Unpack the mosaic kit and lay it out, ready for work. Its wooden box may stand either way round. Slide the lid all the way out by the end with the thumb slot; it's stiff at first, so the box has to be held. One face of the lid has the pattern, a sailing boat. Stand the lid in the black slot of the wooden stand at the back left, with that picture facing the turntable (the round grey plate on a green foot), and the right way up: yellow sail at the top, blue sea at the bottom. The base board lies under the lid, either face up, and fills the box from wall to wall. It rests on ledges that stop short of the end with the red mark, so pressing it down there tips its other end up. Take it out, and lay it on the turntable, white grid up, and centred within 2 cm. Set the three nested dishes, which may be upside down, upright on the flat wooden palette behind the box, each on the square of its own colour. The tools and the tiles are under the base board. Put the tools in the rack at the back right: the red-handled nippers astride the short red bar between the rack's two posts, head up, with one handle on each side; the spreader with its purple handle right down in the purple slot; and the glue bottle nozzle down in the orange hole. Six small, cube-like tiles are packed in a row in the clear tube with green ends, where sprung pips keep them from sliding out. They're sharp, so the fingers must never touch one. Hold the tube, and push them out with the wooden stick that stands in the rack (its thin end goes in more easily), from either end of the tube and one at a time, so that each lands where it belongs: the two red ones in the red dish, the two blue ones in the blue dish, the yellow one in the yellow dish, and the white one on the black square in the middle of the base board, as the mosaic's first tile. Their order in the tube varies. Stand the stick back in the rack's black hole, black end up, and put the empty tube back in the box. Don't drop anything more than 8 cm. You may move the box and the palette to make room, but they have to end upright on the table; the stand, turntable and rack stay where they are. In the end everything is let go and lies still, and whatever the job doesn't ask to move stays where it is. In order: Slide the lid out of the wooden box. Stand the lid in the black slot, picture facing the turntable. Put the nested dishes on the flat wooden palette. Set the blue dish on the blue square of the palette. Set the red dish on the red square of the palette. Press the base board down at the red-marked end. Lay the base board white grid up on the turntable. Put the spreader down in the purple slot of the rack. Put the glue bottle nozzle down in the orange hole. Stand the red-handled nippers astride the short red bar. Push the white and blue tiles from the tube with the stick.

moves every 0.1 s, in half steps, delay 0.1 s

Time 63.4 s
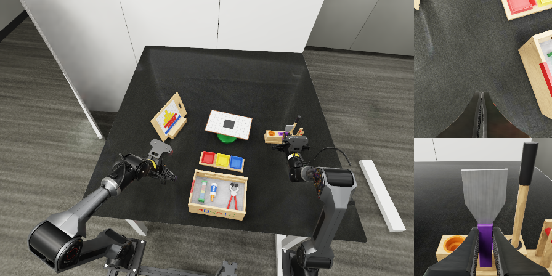C555 R600722412501518598600500499014 L467705355521588542589500455000

R498496500
R498496500
hold
hold
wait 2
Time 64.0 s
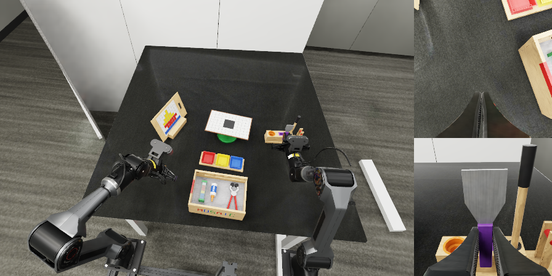C555 R600721412501517598600500499014 L467705355521588542589500455000

hold
R500504520
R499506538
R499510554
R499518556
R498526544494500503490
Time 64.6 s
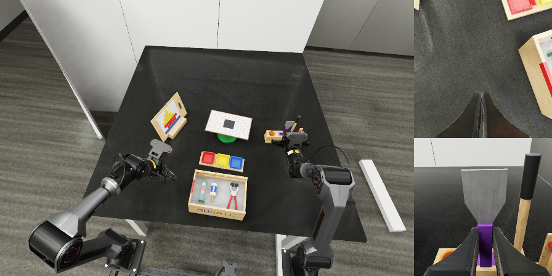C555 R600720418502515599600500498014 L467705355521588542589500455000

R499528530
R497524516
R497518510
R499514506
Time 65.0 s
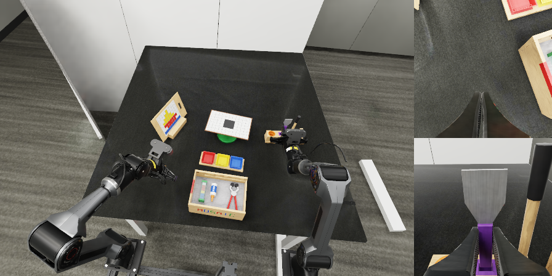C555 R600723422502517599600500498014 L467705355521588542589500455000

R499510506
R496510504
R496510504
R498510504
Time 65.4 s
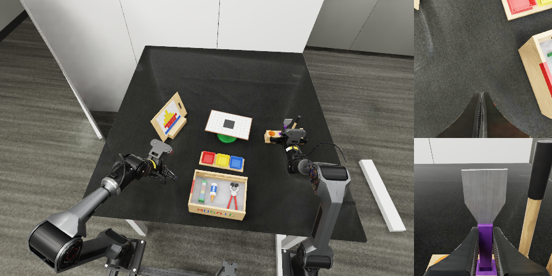C555 R600723422502517599600500498014 L467705355521588542589500455000

R498506502
hold
hold
hold
